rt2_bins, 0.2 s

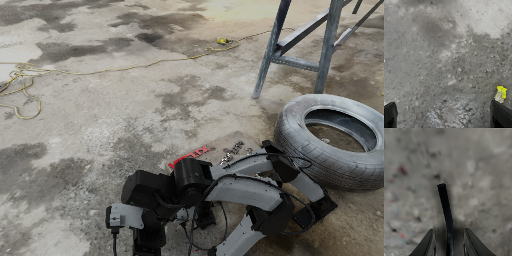R 189 189 11, 1 2 -100, 96 -26 0, 26. L 91 458 311, 20 53 -82, 94 -35 0, 79. Camera -250 505 916, 66 -41 -63, -53 -85 0

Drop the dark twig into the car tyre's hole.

0 128 128 127 129 127 128 189 128 128 127 128 128 128 46
